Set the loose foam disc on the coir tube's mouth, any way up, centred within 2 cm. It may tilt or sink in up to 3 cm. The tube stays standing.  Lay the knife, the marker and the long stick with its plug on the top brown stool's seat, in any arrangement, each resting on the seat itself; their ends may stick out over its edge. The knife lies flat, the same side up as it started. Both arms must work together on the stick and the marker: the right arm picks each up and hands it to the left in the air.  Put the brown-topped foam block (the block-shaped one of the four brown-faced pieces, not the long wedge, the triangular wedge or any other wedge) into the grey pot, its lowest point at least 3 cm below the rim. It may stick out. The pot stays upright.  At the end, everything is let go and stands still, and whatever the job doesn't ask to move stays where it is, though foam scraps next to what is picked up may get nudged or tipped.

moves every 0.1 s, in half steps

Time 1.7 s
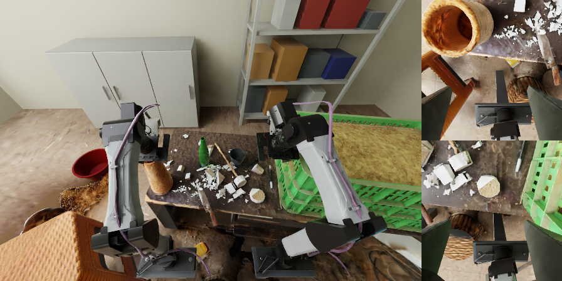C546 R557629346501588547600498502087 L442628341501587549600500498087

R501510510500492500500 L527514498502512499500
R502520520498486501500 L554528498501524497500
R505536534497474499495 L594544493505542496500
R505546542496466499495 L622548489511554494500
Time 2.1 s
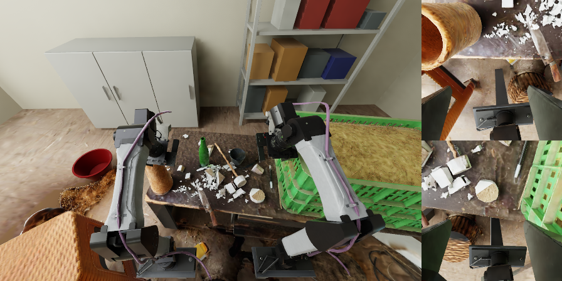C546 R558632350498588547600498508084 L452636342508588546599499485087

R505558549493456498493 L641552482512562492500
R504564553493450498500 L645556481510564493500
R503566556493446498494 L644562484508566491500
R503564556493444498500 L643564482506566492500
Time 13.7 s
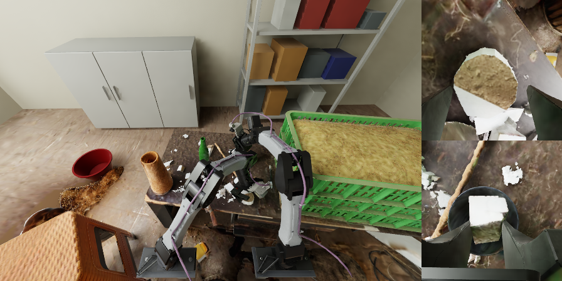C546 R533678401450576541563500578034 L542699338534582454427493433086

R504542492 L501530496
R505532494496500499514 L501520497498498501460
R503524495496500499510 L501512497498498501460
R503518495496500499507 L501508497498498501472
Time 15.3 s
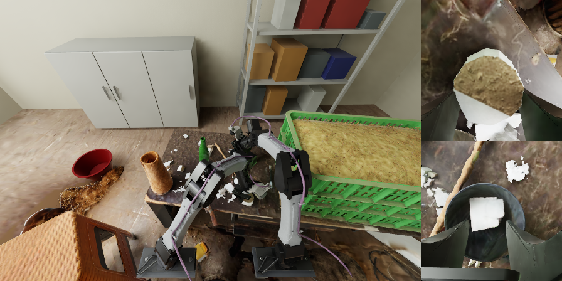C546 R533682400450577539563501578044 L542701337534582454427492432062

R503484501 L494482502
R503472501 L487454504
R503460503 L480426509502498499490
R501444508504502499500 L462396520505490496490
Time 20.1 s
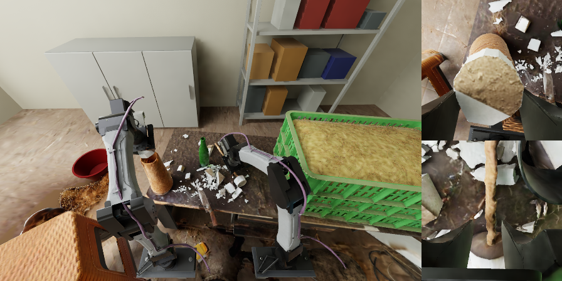C546 R528692374496592538589487543033 L428631357494583555598495519062

R507470508510502497500 L494496502
R507470508510502497500 L495502504
R505470509510502497500 L497500503
R504470507510502497500 L497500503
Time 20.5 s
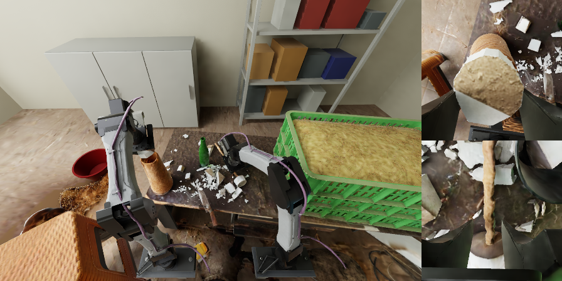C546 R528691375497592539590486542033 L428631357494583555598495519062

R502472506508502499500 L497500503
R502476506508502499500 L497500505
R501478504506502500500 L497500505
R501480504506502500500 L497500505
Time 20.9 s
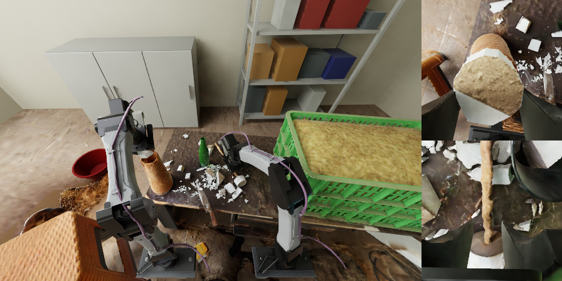C546 R528690375497592540590485542033 L428631357493583555598495519062

R501480504506500500500 L499500504
R501480504506502500500 L499500504
R501482504 L499500504
R501482504 L499500504
R501482504 L499500504
R501482504 L503508501
R501482504 L508516499
R501484502 L511530494
R498490501 L515540487
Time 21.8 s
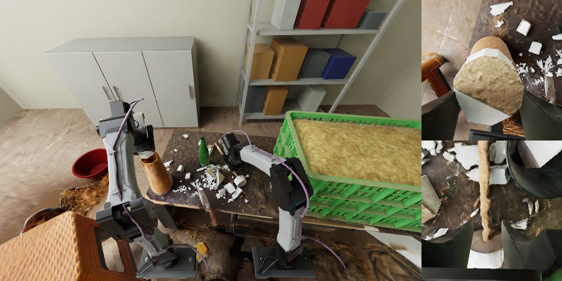C546 R528688375497591542590484541033 L427633358493583556598495519062

L513534488
L512528490
L510518493498500501522
L510512493498500501522
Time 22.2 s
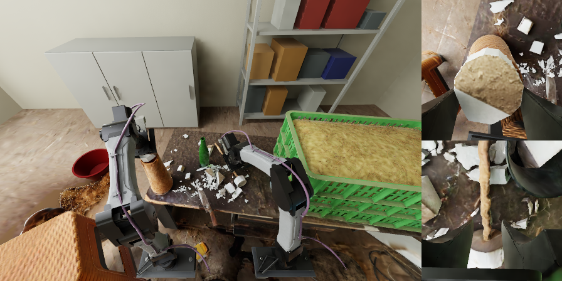C546 R528688375497591542590484541033 L427637357493583556598495520074

L510508493498502501517
L510506493
L511506494
L511506494
L513492481
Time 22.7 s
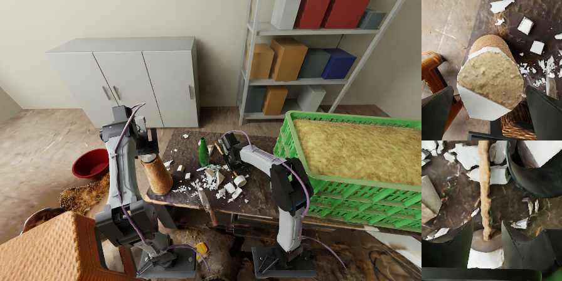C546 R528688375497591542590484541033 L427637357493583556598495520083

L518476469
L527464447496500501500
L532450435499498504500
L554470424497492505493
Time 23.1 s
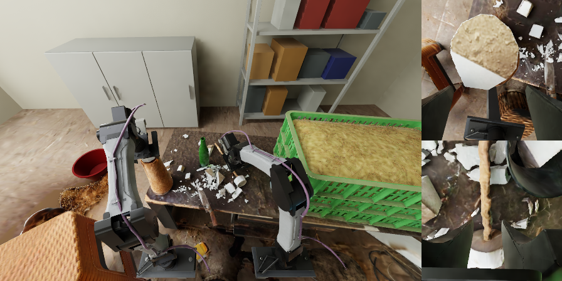C546 R528688375497591542590484541033 L431634348493586551598495521082

L568498418493488504493
L589544424485484500488
L594580432477482499492
L599602454476482497489
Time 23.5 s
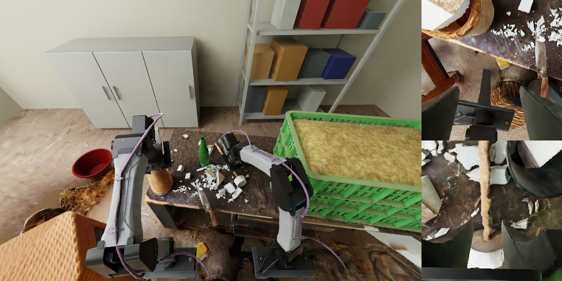C546 R528688375497591542590484541033 L448638337492588546598497522068

L600606470480480498493
L600606477485480500489
L599604475488480502493
L595604463490480501491
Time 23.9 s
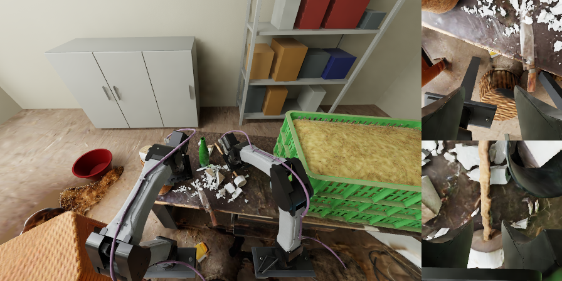C546 R528688375497591542590484541033 L467655333492592538597499524056

L594604458492478502494
L591606450492478502494
L589606449495478504500
L581610451495478506500
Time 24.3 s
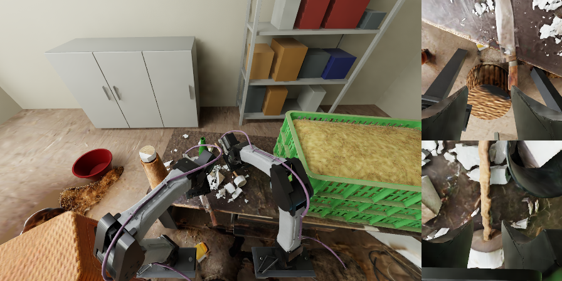C546 R528688375497591542590484541033 L484671326492593535596498527049

L575614453497478505500
L554608464500480506500
L533602471500484506500
L507584481499488509500
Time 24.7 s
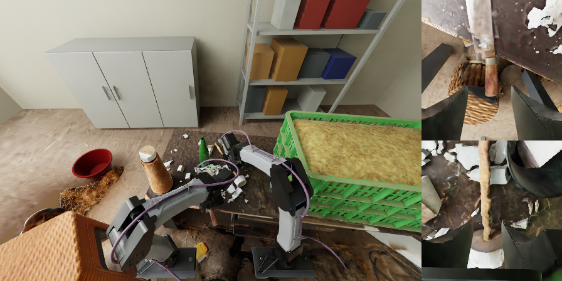C546 R528688375497591542590484541033 L496686321491593535594497533049

L491570484497492509500
L486548488497494509500
L485532486497498509500
L486522488499500509500
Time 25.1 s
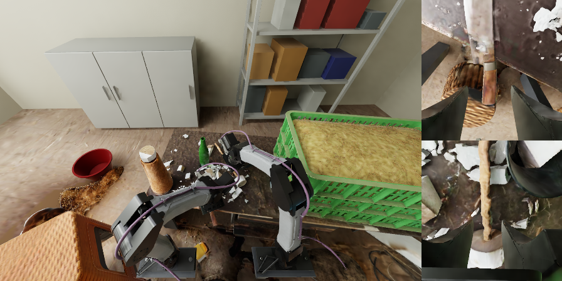C546 R528688375497591542590484541033 L496691321490593534593497536049

L486520488499500509500
L486520488499500511500
L486518488499502511500
L486518488497502509500
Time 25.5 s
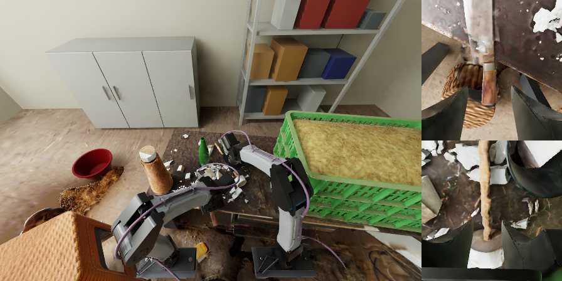C546 R528688375497591542590484541033 L496691321490593535593497536049

L486518488497502509500
L486518488497502509500
L486518488497502509500
L486518488497502509500
L486518488497502509500
L486516490497502509500
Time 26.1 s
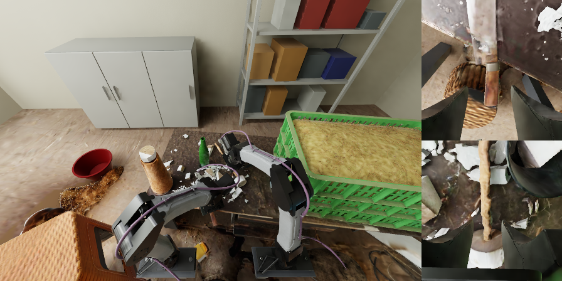C546 R528688375497591542590484541033 L495693320488593534593499536049

L491512492498500507500
L494506495
L495504497
L495502497
L495504497
L495504497
L495504497
L495502497
L495502497
L497502497
L497502497
L497502497
R503512501 L502510493
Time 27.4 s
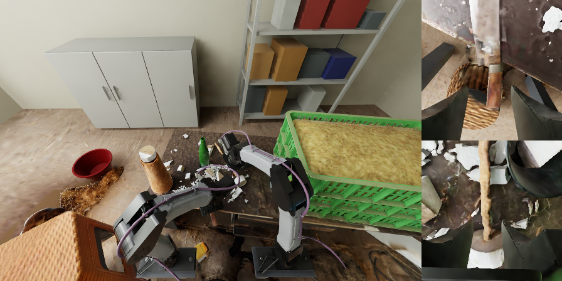C546 R528688375497591542590484540033 L495693320486593534593501536049

R504522501 L507518487
R508538498 L508530487
R511548494 L512536492
R511550494 L507538496
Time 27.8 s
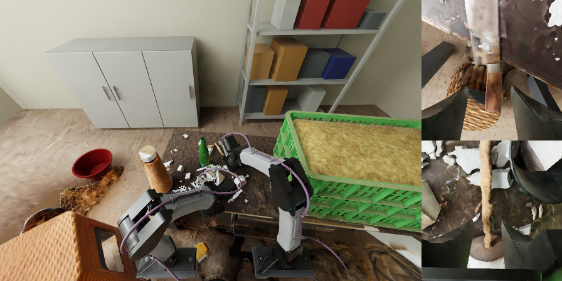C546 R528691376496590544590484540033 L496698318486593533594502535049

R511552494495498497500 L503538497
R509548495494498495500 L500532500
R511548494492498496500 L500526500
R509540495492500496468 L500514500502500499460
